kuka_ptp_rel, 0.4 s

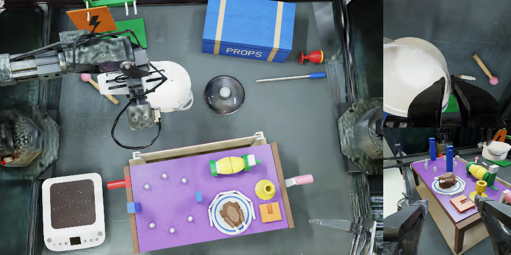R joints 81 10 36 -78 95 138, -241 -220 202, 34 94 -9, 94 -34 1, 63. L joints 14 1 13 0 77 93, 97 130 167, -1 2 -100, -19 98 2, 6. Camera -163 12 949, 21 1 -98, -2 -100 -1

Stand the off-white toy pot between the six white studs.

R: GRIP(62.9)
L: PTP_REL {A1 -10.66, A2 -2.01, A3 -4.66, A4 -0.57, A5 6.65, A6 2.04}
L: GRIP(0.0)
